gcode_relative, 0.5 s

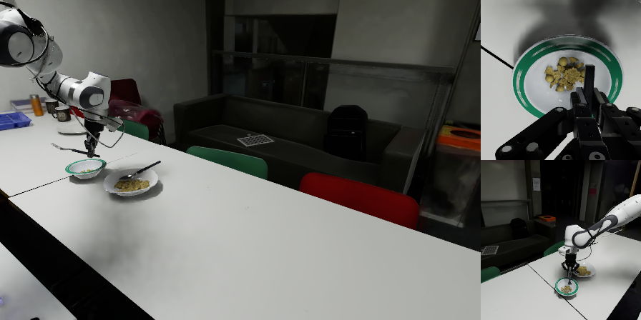R 569 343 110, -19 18 -97, -74 -68 1, 11. Camera 1 -840 607, 75 53 -40, 59 -81 2

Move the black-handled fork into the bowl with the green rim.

G91 G1 X-9.7 Y21.0 Z-9.4 A0.3 B0.6 C0.2 S0.0
